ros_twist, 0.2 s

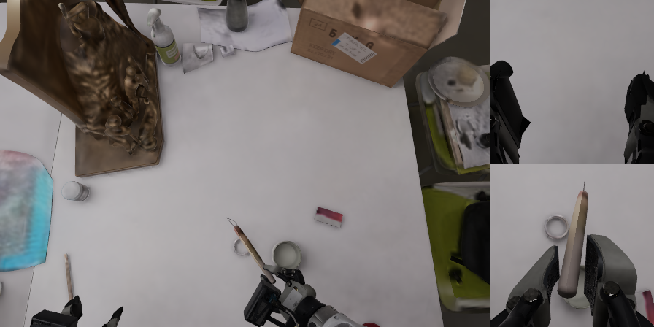R 387 52 254, 52 56 -65, 82 -53 21, 19. L 329 418 242, 75 -16 -64, -22 -98 0, 80. Camera 461 99 940, 25 -1 -97, -3 -100 0

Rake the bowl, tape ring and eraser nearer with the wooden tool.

right_twist: {linear: {x: 0.136, y: 0.023, z: -0.036}, angular: {x: 0.04, y: -0.30, z: 0.10}}
right_gripper: {position: 0.000}
left_twist: {linear: {x: 0.000, y: 0.000, z: 0.000}, angular: {x: 0.00, y: 0.00, z: 0.00}}
left_gripper: {position: 0.080}
